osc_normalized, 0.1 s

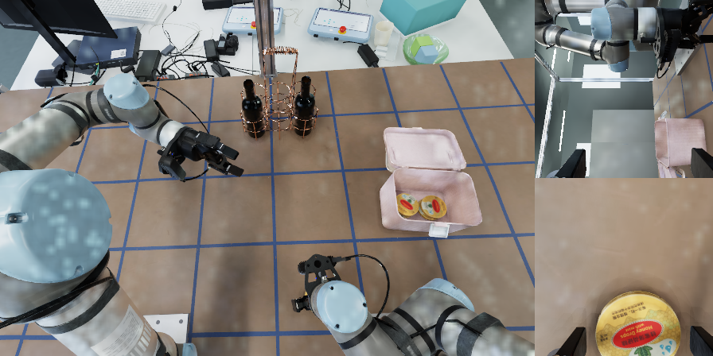R 157 -114 18, 0 0 -100, 17 -98 0, 88. L 460 74 255, -47 -89 0, 0 0 -100, 88. Camera 183 -16 789, 41 4 -91, -2 -100 -5

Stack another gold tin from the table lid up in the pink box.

[0.000, 0.002, -0.004, 0.000, 0.000, 0.000, -0.08, 0.000, 0.000, 0.000, 0.000, 0.000, 0.000, -1.00]
